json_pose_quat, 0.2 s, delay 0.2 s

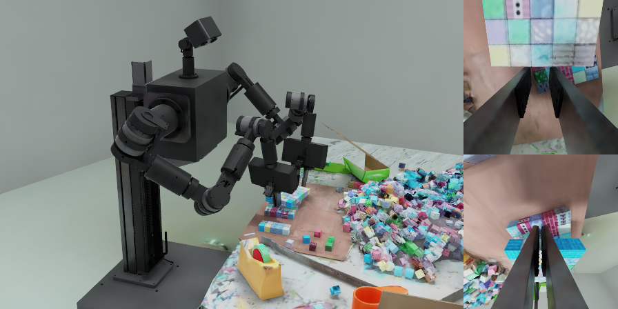R 401 -29 56, 7 29 -95, -97 26 1, 2. L 440 139 61, -5 -21 -98, -97 25 -1, 20. Base. Head -3 56. Camera 833 -1687 853, -32 88 -34, 94 34 0
{"right": {"position": [0.401, -0.029, 0.056], "rotation": [0.120, -0.603, 0.783, 0.096], "gripper": 0.002}, "left": {"position": [0.440, 0.139, 0.061], "rotation": [0.084, 0.608, -0.786, 0.071], "gripper": 0.020}, "base": [0.000, 0.000, 0.000], "head": [-0.060, 0.977]}

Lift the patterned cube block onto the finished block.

{"right": {"position": [0.387, -0.019, 0.042], "rotation": [0.123, -0.604, 0.782, 0.097], "gripper": 0.003}, "left": {"position": [0.426, 0.148, 0.045], "rotation": [0.085, 0.609, -0.785, 0.072]}, "base": [0.000, 0.000, 0.001]}
